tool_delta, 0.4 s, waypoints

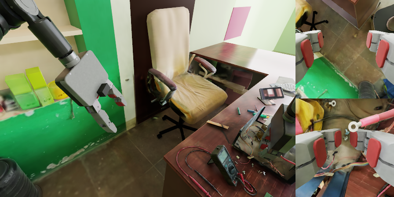R 531 576 385, 21 96 16, -51 25 -83, 24. L -123 392 428, 33 93 18, -24 27 -93, 106. Base. Camera 607, 0 58 82, 100 0 0

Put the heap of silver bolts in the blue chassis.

R504501485500500500501 L500500500500499500500 B500500500
